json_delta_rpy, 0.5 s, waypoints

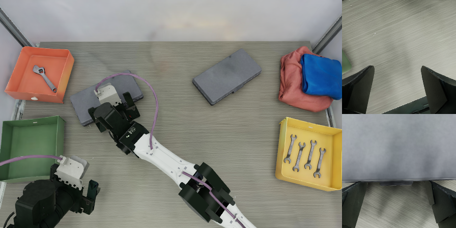R 473 200 19, 74 38 -56, 47 -88 2, 92. L 211 237 135, 68 -27 -68, -38 -93 -1, 76. Camera 135 -7 863, 37 1 -93, 1 -100 0

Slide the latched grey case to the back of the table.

{"right": {"position": {"x": -27.3, "y": -17.2, "z": 36.9}, "rotation": {"roll": 0.8, "pitch": -0.6, "yaw": 0.1}, "grip": 1.00}, "left": {"position": {"x": 30.0, "y": -28.3, "z": 2.8}, "rotation": {"roll": -1.8, "pitch": -2.1, "yaw": -19.4}, "grip": 0.71}}
